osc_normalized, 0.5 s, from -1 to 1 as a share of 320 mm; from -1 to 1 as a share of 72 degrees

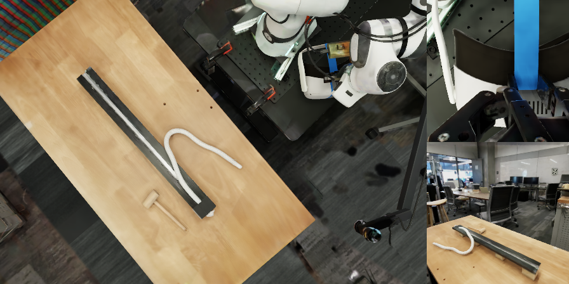R -32 235 126, -14 -21 -97, -84 55 0, 25. Camera 456 186 1240, -4 -4 -100, -75 66 0

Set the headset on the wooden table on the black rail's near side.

[0.195, 0.044, 0.160, 0.002, 0.001, -0.056, 0.99]
